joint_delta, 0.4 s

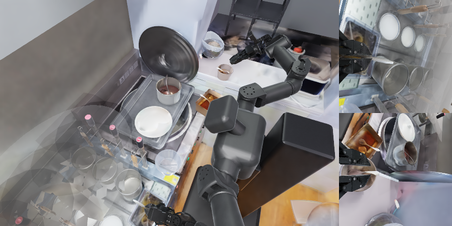R joints -87 -139 86 -86 -58 14 78, 160 -690 314, 72 29 -63, 34 -94 -5, 22. L joints -34 126 -105 -154 82 -30 22, 256 364 137, 76 -3 -65, 16 -96 23, 8. Camera 68 511 1187, 26 -55 -80, -90 -43 0

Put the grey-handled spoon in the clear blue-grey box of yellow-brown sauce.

R500500500500500500500501 L488430520558511509521492
